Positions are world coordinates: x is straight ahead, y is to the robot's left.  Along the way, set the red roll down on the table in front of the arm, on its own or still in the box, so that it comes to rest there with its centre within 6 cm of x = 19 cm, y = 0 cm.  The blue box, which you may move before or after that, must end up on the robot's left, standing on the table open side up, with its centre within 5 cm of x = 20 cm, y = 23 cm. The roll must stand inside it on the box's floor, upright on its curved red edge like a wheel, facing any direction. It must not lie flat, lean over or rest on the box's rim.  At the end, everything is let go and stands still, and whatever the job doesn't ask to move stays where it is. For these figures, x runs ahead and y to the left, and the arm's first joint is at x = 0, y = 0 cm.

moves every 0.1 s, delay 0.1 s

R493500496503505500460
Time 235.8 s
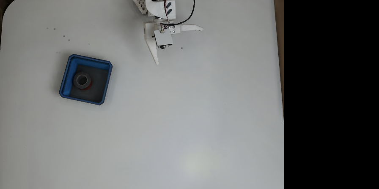C579 R511657301507551414402489485114

R485504493507509500460
R478505490511514499460
R475505488513515498460
R473505488513516497460
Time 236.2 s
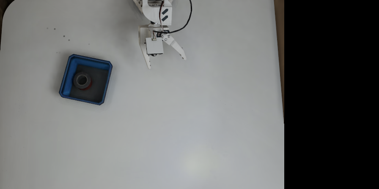C579 R505657297497558418400491497067

R471504489512516497462
R469504491512517496478
R469504492512517495490
R468505495513516495500
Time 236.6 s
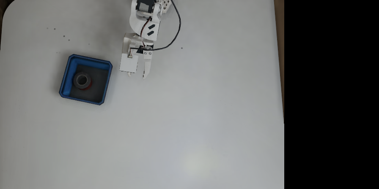C579 R493657292482569430402494520024

R467505497512516495500
R466506499511517494500
R466507501511517494500
R468508503511515494500
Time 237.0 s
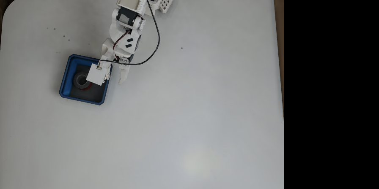C579 R480658290473579445409497541023

R473508504509512494500
R479507504507510495500
R487505503504506497500
R490506504504505497500
